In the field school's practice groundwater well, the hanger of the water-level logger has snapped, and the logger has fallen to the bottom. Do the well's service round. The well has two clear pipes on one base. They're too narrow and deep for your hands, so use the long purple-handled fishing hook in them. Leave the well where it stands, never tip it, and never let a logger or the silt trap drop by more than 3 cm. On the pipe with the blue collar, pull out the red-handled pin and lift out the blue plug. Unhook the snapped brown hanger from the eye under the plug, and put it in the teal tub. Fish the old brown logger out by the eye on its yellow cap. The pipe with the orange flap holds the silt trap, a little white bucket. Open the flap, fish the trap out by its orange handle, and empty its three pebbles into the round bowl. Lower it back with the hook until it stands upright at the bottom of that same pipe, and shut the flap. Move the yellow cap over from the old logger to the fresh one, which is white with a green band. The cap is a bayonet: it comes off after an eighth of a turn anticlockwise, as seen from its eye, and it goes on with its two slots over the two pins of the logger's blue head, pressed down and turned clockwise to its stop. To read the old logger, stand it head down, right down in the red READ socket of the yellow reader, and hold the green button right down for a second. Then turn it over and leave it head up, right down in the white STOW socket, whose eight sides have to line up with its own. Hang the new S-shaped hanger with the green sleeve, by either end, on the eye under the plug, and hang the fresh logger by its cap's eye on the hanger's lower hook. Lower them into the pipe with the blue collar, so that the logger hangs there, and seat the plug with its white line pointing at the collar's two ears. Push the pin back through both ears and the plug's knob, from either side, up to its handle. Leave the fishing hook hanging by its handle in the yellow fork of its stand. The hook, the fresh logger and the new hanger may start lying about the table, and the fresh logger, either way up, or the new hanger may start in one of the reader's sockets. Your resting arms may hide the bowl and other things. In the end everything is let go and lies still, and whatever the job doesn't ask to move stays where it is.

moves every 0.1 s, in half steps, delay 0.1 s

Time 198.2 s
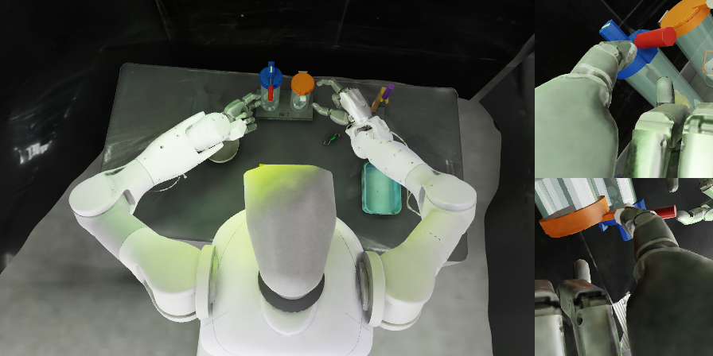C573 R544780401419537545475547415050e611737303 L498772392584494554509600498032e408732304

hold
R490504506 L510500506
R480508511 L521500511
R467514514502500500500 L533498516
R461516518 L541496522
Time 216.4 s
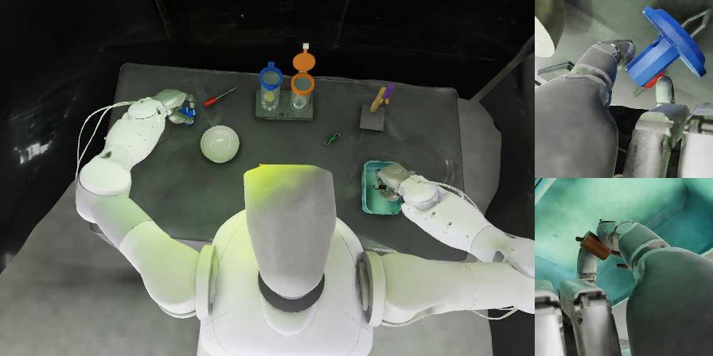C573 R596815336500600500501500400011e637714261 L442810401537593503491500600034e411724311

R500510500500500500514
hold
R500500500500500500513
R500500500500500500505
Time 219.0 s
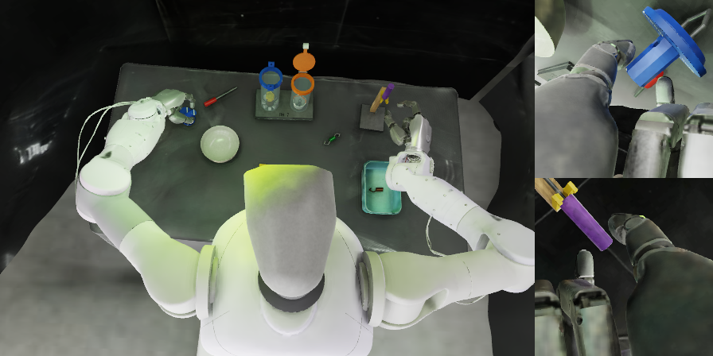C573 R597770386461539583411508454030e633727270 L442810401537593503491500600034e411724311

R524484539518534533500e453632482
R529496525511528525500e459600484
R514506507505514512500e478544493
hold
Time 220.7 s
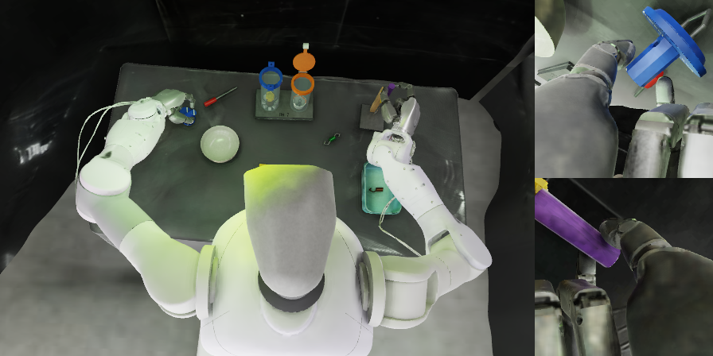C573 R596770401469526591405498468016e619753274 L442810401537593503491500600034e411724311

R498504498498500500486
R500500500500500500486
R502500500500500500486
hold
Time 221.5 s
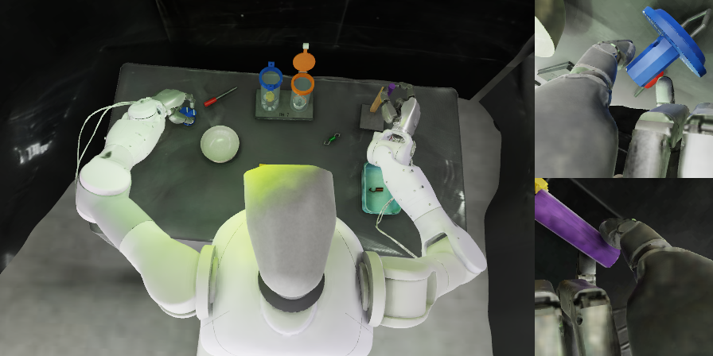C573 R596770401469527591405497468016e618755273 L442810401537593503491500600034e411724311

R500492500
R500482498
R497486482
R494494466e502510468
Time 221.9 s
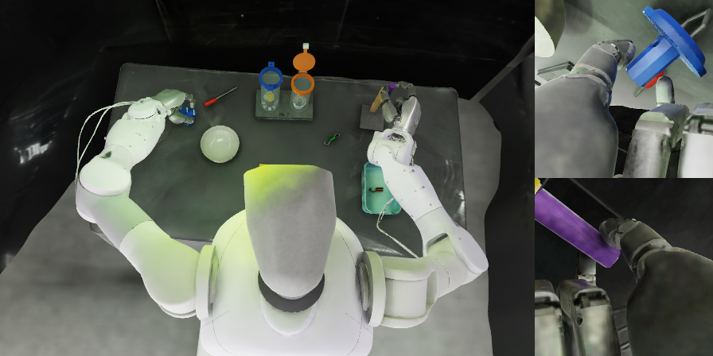C573 R596768400469527591405497468016e619754272 L442810401537593503491500600034e411724311

R488496453500498502490e502512456
R477496445
R445478477502490508490
R414460512505482514490
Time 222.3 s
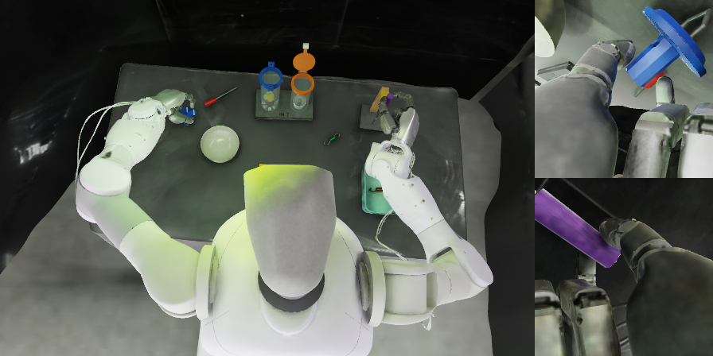C573 R589766391465525590407494465016e618756267 L442810401537593503491500600034e411724311

R397450529508474510490e459534532
R390450537510468504490e456532542
R397434533510464492490
R407416526511460481490
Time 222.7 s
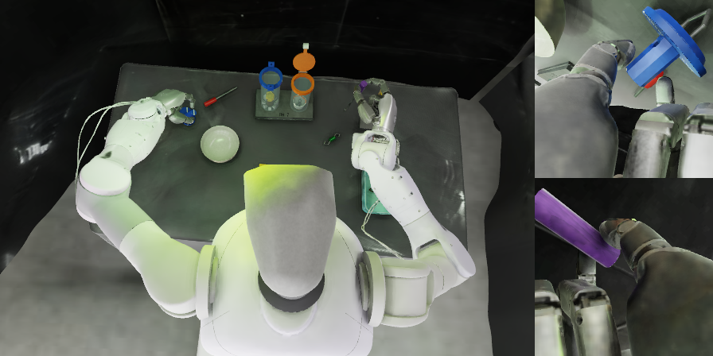C573 R569756397447520582416494447016e613759273 L442810401537593503491500600034e411724311

R417402518509464482490
R424396510505472484490
R419410518500478492490
R411430528496484498490e472470577
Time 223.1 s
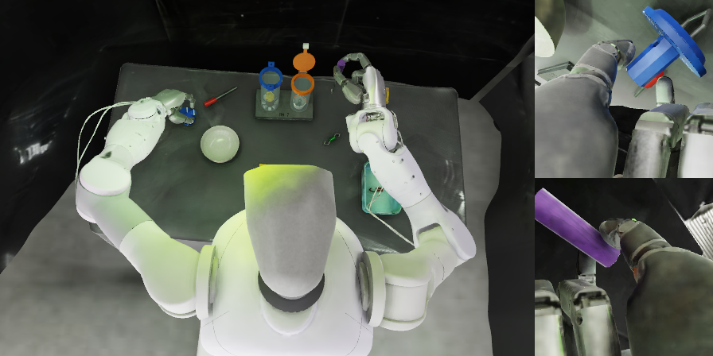C573 R548734402430524567433506426016e611754287 L442810401537593503491500600034e411724311

R420462534492492502490e463478568
R436492535490498506490
R455502524494500506490
R473502515496500504490
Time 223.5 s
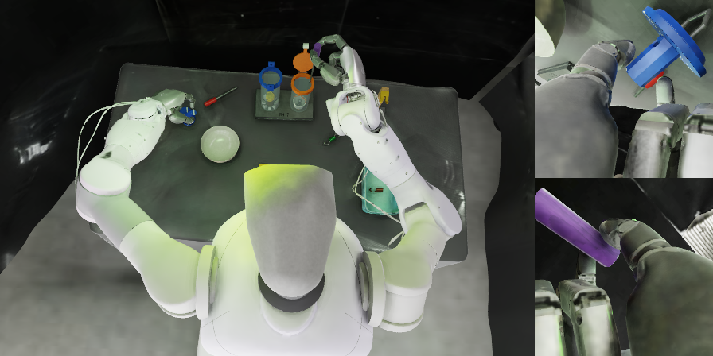C573 R534730408427526563435500424016e604751298 L442810401537593503491500600034e411724311

R490500508
hold
hold
hold
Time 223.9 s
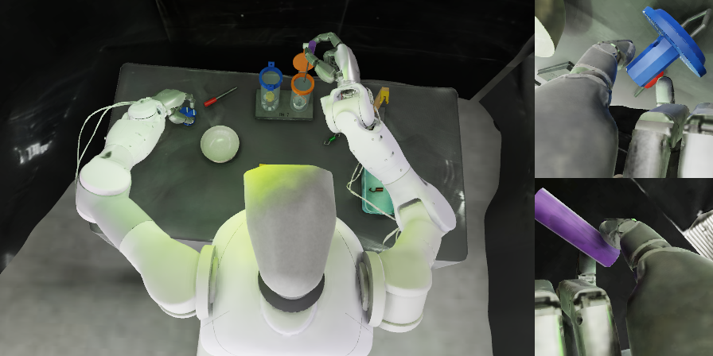C573 R533730409426526563435498424016e602752299 L442810401537593503491500600034e411724311

R498514500502494500490
R496528500502488498490
R498548500500492498490
R498558498
R498574494
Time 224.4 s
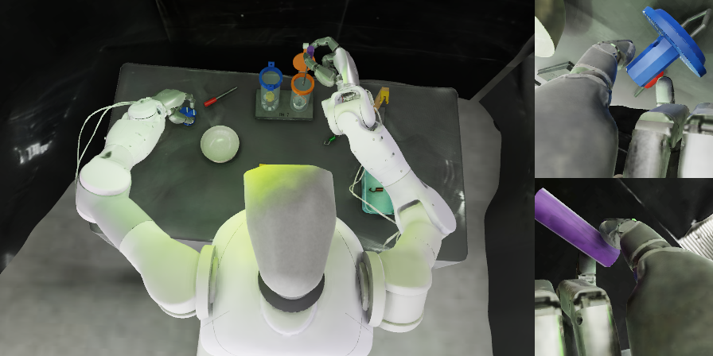C573 R532739409423526559439500421016e602754297 L442810401537593503491500600034e411724311

R500584492
R500578494e501510486
R500564498e502504492
R502552500
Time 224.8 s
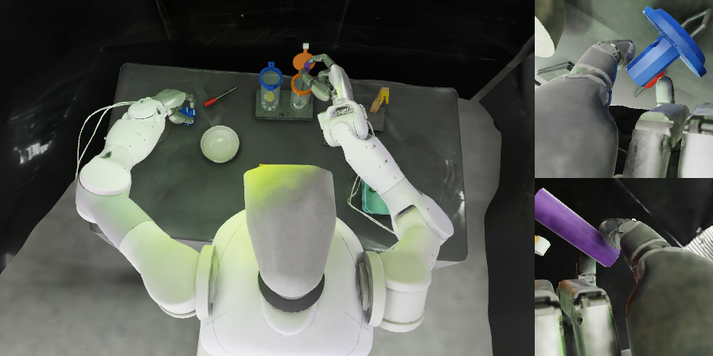C573 R532755408423526559439500421016e602757294 L442810401537593503491500600034e411724311

R500550500
R498534500
R498522498
R500510500
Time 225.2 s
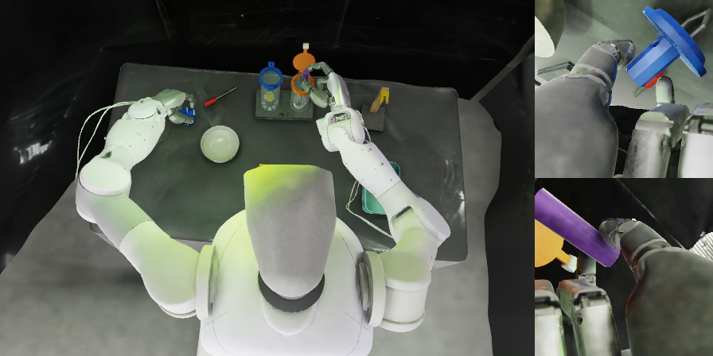C573 R532763408423526559439500421016e600759293 L442810401537593503491500600034e411724311

hold
R500498504
R502498510
R503498512
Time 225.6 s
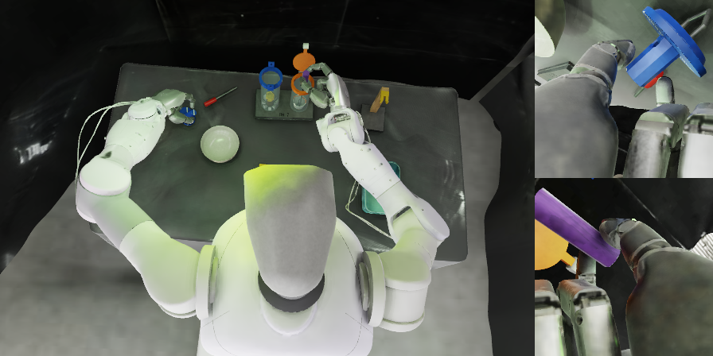C573 R532764409423526559439500421016e600759293 L442810401537593503491500600034e411724311

R501498514
R499500512
R498500510
R498490506
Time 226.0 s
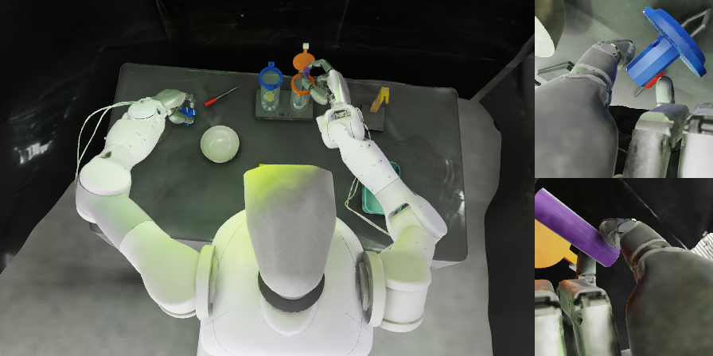C573 R533764412423526559439500421016e599759295 L442810401537593503491500600034e411724311

R498480502
R500478500
R500476500
R500474500
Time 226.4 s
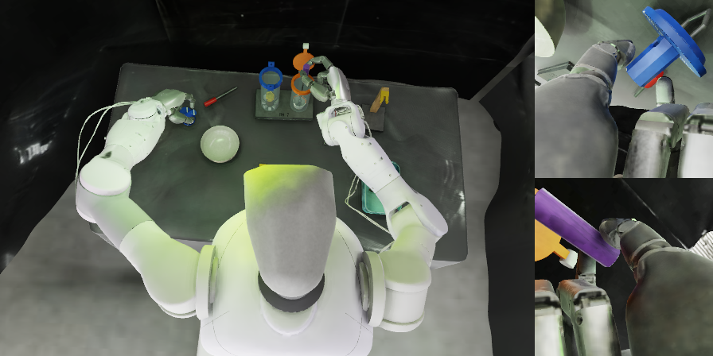C573 R532759412423526559439500421016e599758296 L442810401537593503491500600034e411724311

R500472500
R500460498
R500448498
R502440500e519472515
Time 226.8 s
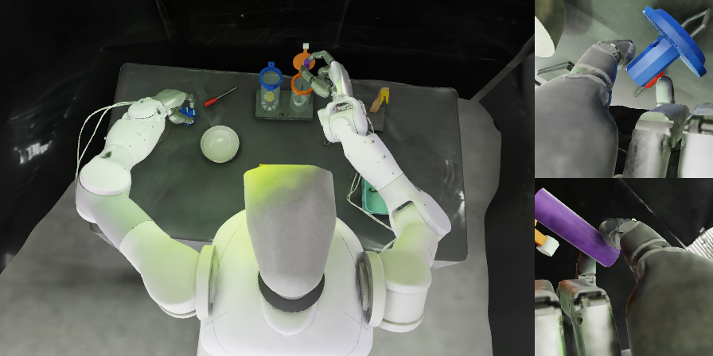C573 R532751412423526559439500421016e601755297 L442810401537593503491500600034e411724311

R502434500e519468517
R502426500
R500424500
R500422500
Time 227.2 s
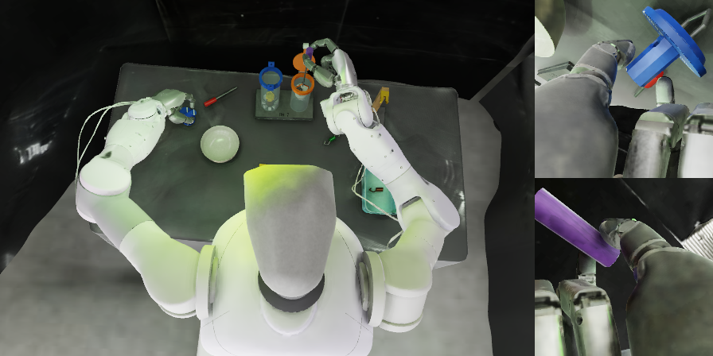C573 R533738412423526559439499421016e604750300 L442810401537593503491500600034e411724311

R500422500
R498424498e515456519 L494484500
R496428494500496500490e519452519 L488470499
R489442484502486500490 L492448494500498496500
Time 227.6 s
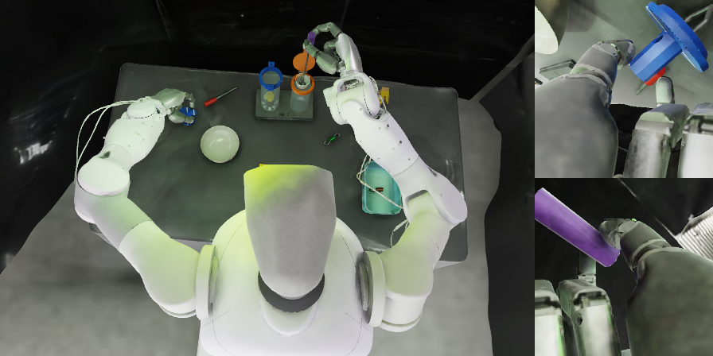C573 R532720411423526558440499420016e606742304 L442807401537593503491500600034e409722309

R481460475502478500490 L501432488500498490500
R472474461500464500490 L545432476503498472510
R466480450500452500490e524476495 L586440464506496456510
R463488442500446500490e520474497 L600442459506494452512
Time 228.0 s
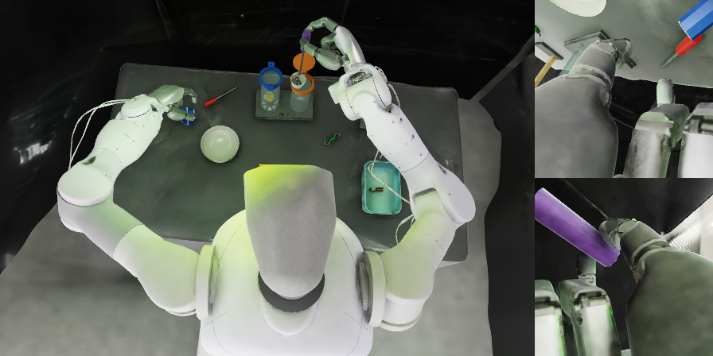C573 R525714403410526534464499407016e609738304 L452793395556583505490500600043e403718304

R461492438502442500490 L602440457506494450508
R457498438502446500490 L604440457506496450511
R455500436500450500490 L606442455504496450508
R459500442500456500490 L602444459504496452505
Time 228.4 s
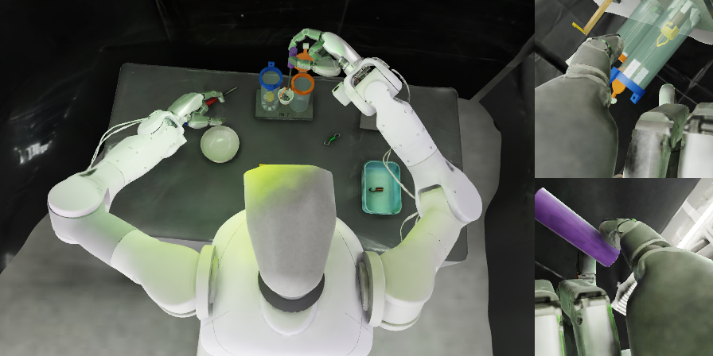C573 R517713390403526500500500400016e610735305 L472781387580560510487501599055e400720299

R466496450500462500490 L598446459506496454500
R474494463500474500490 L584456464504496462500
R481494475500482500490 L567466473503498470500
R489498486500488500490 L543478484501498480500
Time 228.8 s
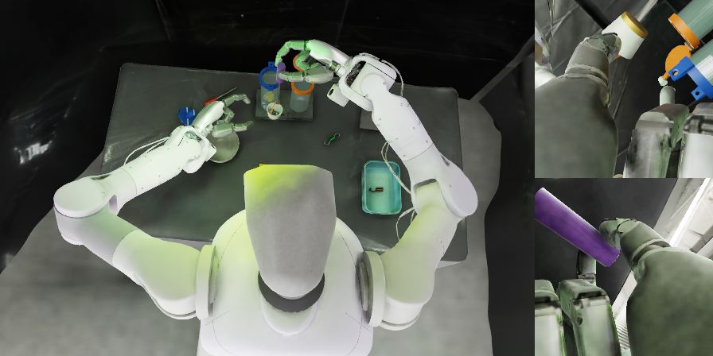C573 R511713381407526476525500403016e608734307 L492771379594531514484502599058e401724300

R494498492 L527488489499500488500
R498498496 L512494495
L502498498
hold
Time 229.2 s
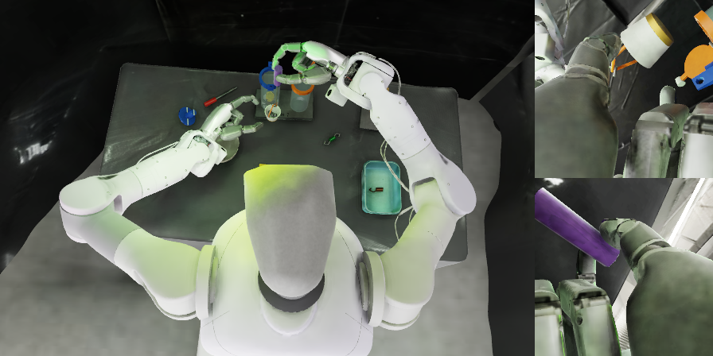C573 R510713379408527473528500404016e607734308 L497768377596524514484503599058e403727301

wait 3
L512502503502500500500
L526506505
L540510506502500502500
L548512508
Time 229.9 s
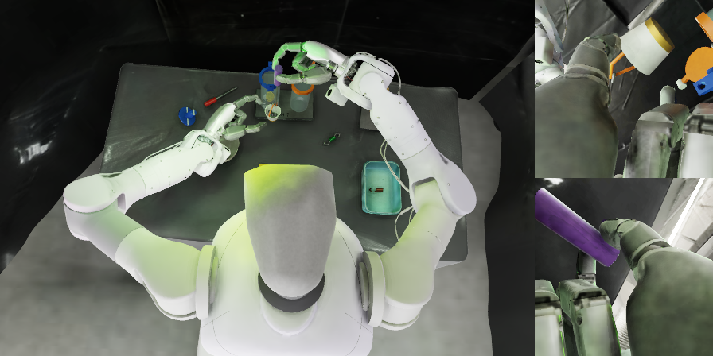C573 R510712379407526473528500404016e607734308 L500769378596524515484502599058e405728303

L540508506
L526506503
L512504501502500500489
L504502500502500500489
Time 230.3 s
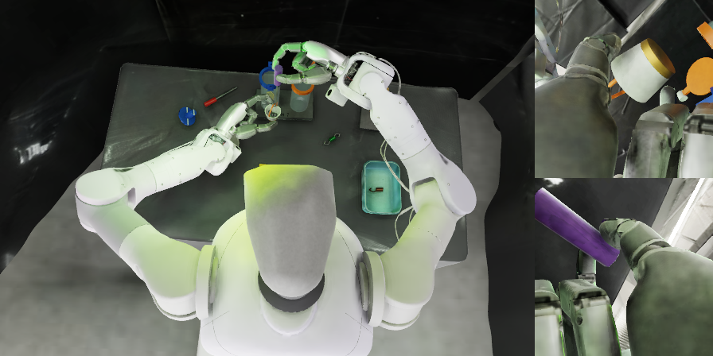C573 R510712379407526473528500404016e607734308 L507771379596524515484501599056e409730307

L502500500500500500478
L502500500500500502483
L500500500500500502477
L500500500500500500477
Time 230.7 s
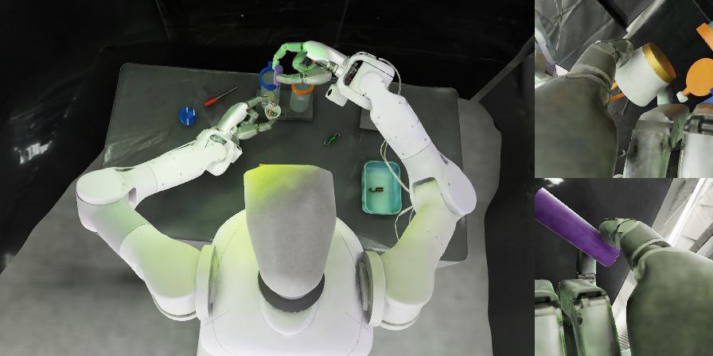C573 R510712379407526473528500404016e607734308 L507771379596524516484501599038e409730307

L500500500500500500464
L500500500500500500464
L500500500500500500464
hold
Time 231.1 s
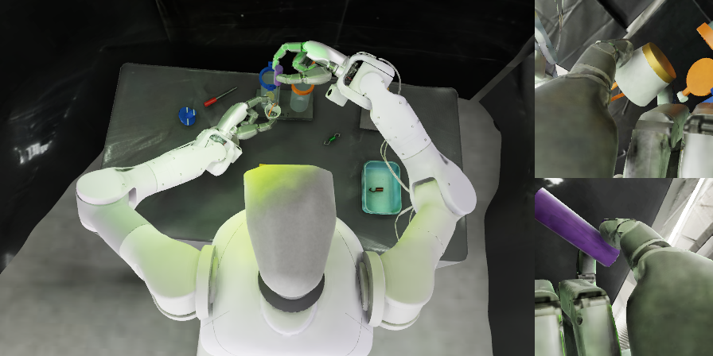C573 R510712379407526473528500404016e607734308 L507771379596524515484501599038e409729307

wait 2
L500490500
L500478500
L488480509
L477488515
L461500518500502504490
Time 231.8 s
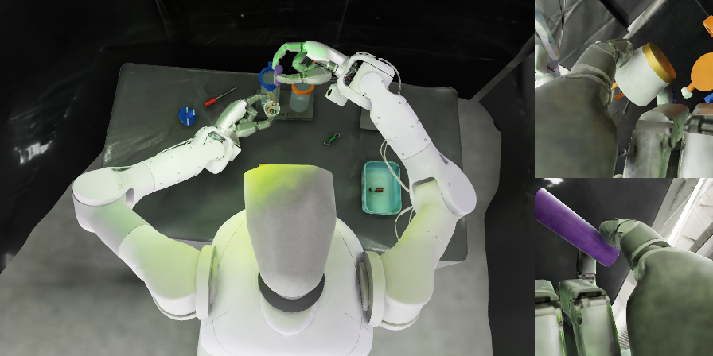C573 R510712379407526473528500404016e607734308 L505767381596524515484501599038e407728306

L451510516500504508490
L436534503503508520490
L427554489503514530490
L421560486504514534490
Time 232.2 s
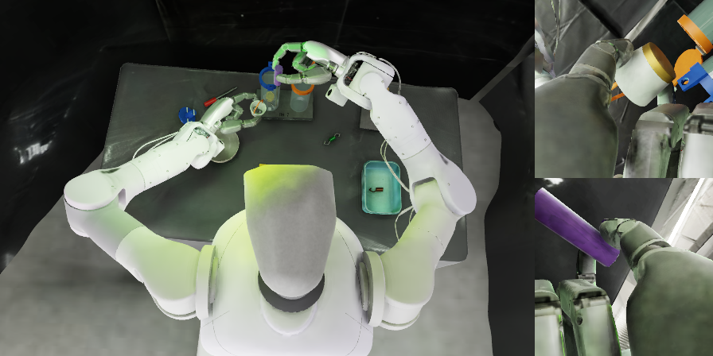C573 R510712379407526473528500404016e607734308 L492775381592538509491498600038e404725303

L421560484504514536490
L421560484504516536490
L421560486504516534490
L421560486504514534490
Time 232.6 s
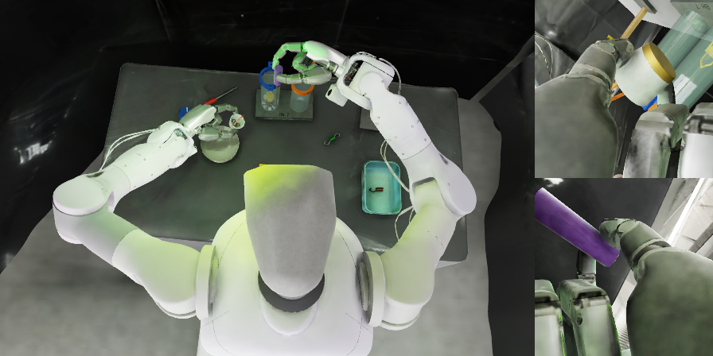C573 R510712379407526473528500404016e607734308 L475788378579561500504495600038e401722300

L421560486502514534490
L433552487501514530490
L445542489503512526490
L464528492503508518490
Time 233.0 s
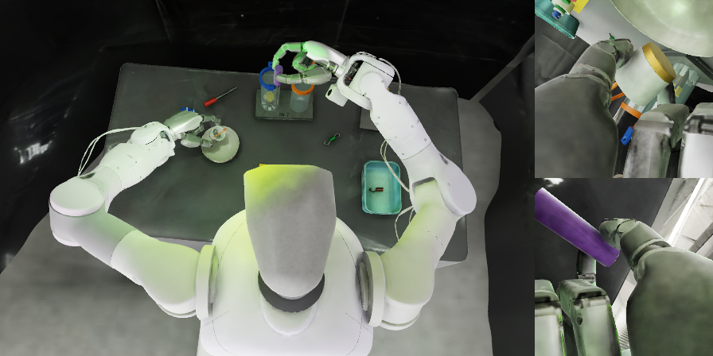C573 R510712379407526473528500404016e607734308 L461799375563578494516495599038e400720298

L476518495500504510490
L490508498
hold
Le498506494
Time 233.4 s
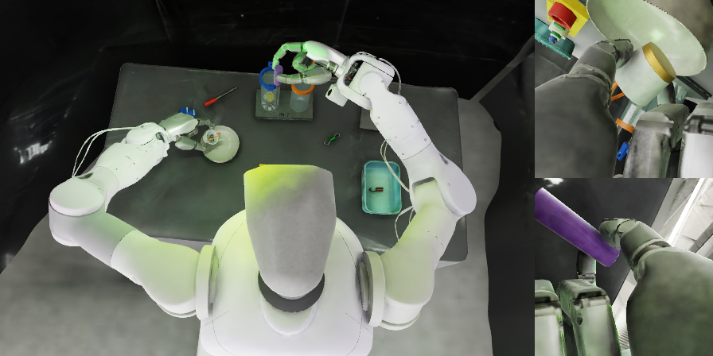C573 R510712379407526473528500404016e607734308 L458802374559580493517496598038e400720298

Le498506494
hold
hold
hold
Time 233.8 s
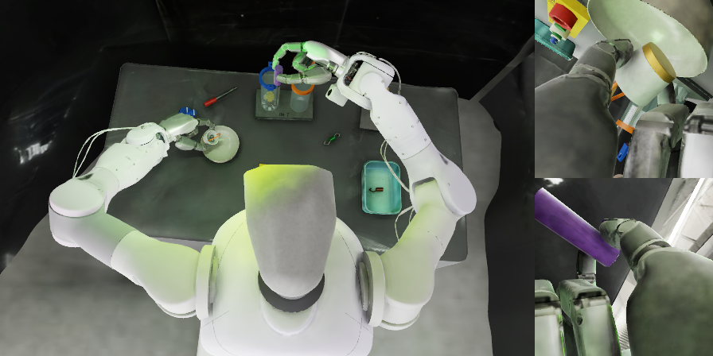C573 R510712379407526473528500404016e607734308 L458802374559580493518496598038e400721298

hold
hold
hold
hold
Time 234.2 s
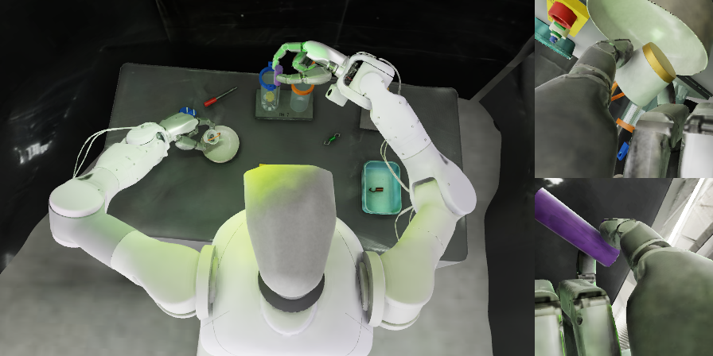C573 R510712379407526473528500404016e607734308 L458801374559580493518495598038e399721298

L500502498502498508490
L500504498505498518490
L502504498510496536490
L502506498512496549490
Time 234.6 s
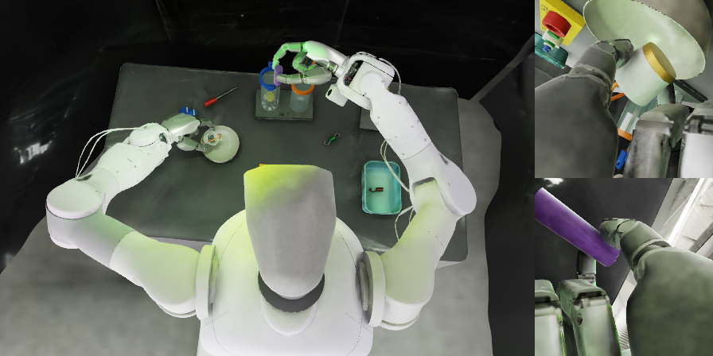C573 R510712379407526473528500404016e607734308 L458803374546589497516495598038e399719297

L504502500514498549490
L506502500514498547490
L508502500512498547490
L510502500512500545490
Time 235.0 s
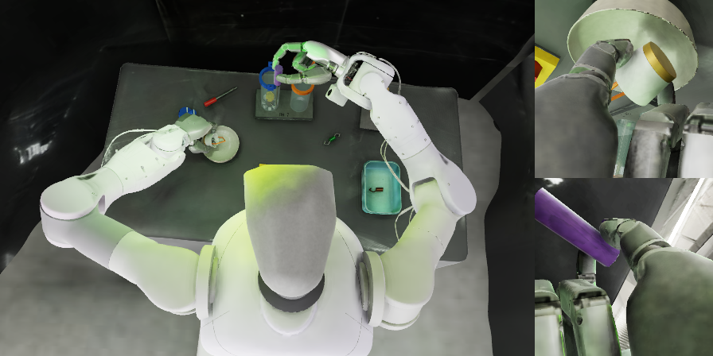C573 R510712379407526473528500404016e607734308 L459804373514599506517491598038e399715298

L512500497512502545490
L512500497512500545490
L514500499512500545490
L514500497512502547490
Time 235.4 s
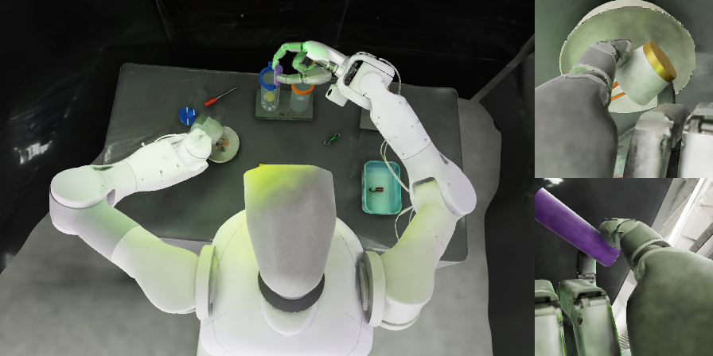C573 R510712379407526473528500404016e607734308 L461804373474595516520489597038e404717304

L516498497512502545490
L516500495510502542490
L496508490506496534490e510628459
L496508490503496524490e515580475
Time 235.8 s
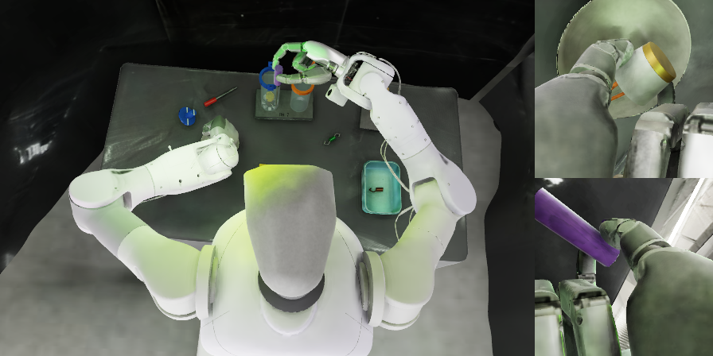C573 R510712379407526473528500404016e607734308 L464803373452584524525487596038e407729305

L502508492500500508490
L504502498
hold
hold
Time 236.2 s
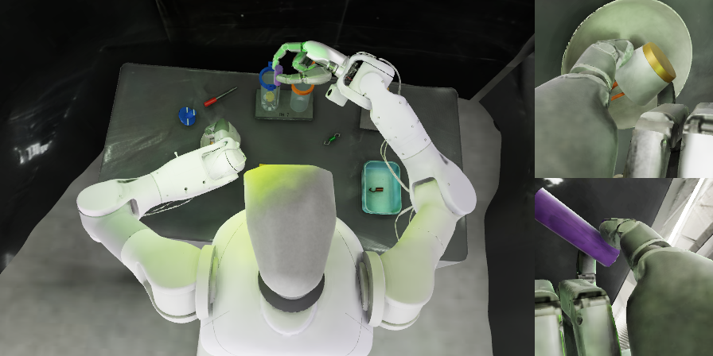C573 R510712379407526473528500404016e607734308 L464804372446581524525488596038e408737302

hold
L498500500498500492490
L496498502495500482490
L490496502490498462490
L486494505485498445490
L478484505483500431490
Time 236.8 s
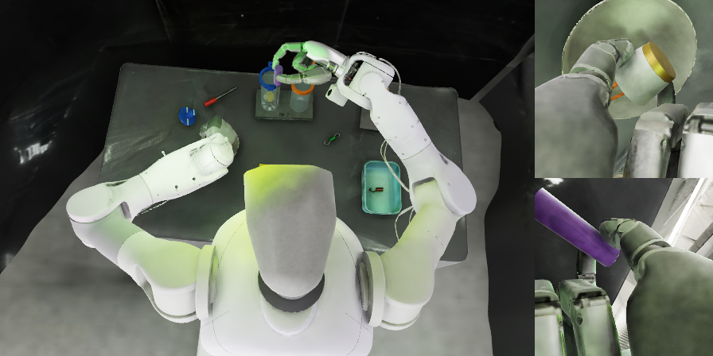C573 R510712379407526473528500404016e607734308 L463803373471594517522489597038e403733296

L478474505480500421490
L484464507480498419490
L496456506480496419490
L543444514486488425490
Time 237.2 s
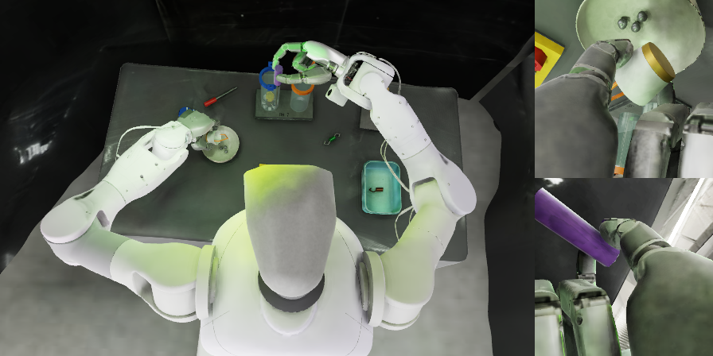C573 R510712379407526473528500404016e607734308 L461795374532595502515492599038e397729288

L587434522493482428490
L605430523492482426490
L603432523493482428490
L601436519493484432490
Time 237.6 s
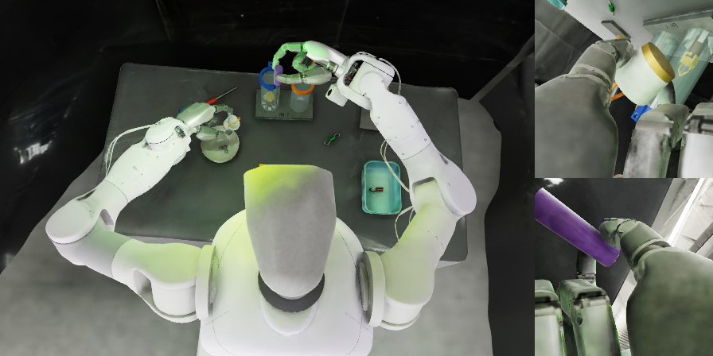C573 R510712379407526473528500404016e607734308 L481781379576564506497495600038e399734290

L597438519493484434490
L579448516495486446490
L563460511496490458490
L542474508497494472490
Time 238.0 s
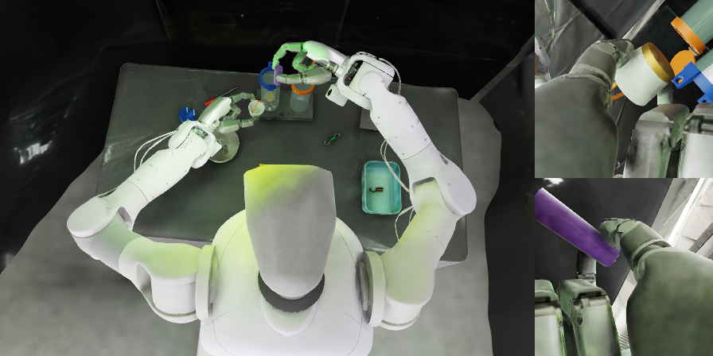C573 R510712379407526473528500404016e607734308 L498769383595529513486502599038e405743293

L526486505497496482490
L510494502498498492490
hold
hold
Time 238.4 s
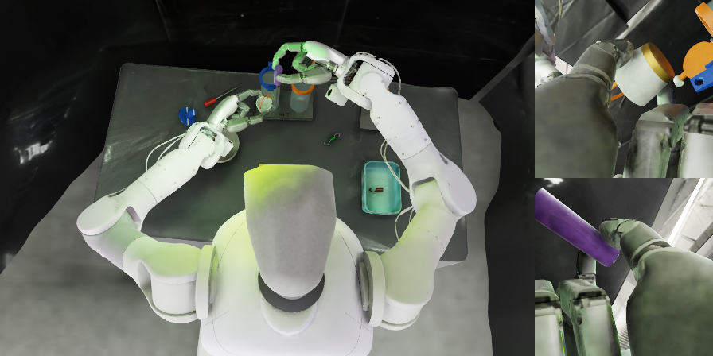C573 R510712379407526473528500404016e607734308 L501768383597522514484504599038e408746294

hold
L508498494502500498490
L515498487
L525500483
L529500481502502500490
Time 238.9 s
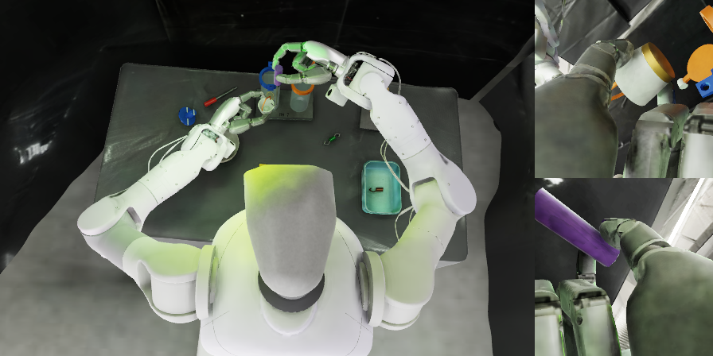C573 R510712379407526473528500404016e607734308 L504767381597521514484504599038e408747294

L521506485
L512512491
L506516496
L502516498
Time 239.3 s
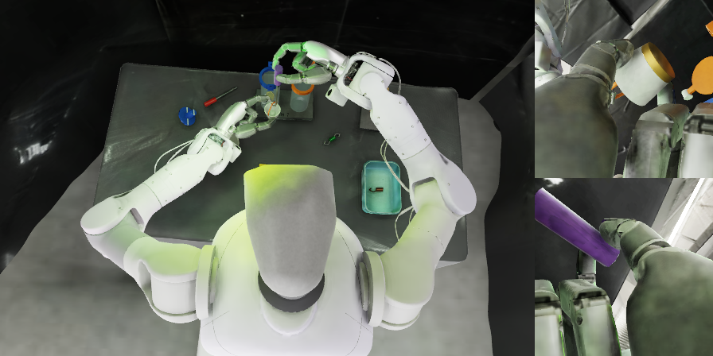C573 R510712379407526473528500404016e607734308 L507770379597521514485503599038e409748294

L502510500
hold
hold
hold
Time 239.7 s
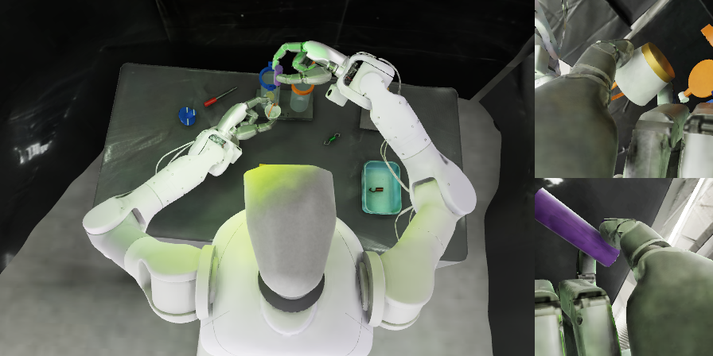C573 R510712379407526473528500404016e607734308 L507771379597521514485503599038e410749294

hold
L500500500500500500514
L500500500500500500511
L500500500500500500522
L500500500500500500516
R502500502 L484496497500500500508
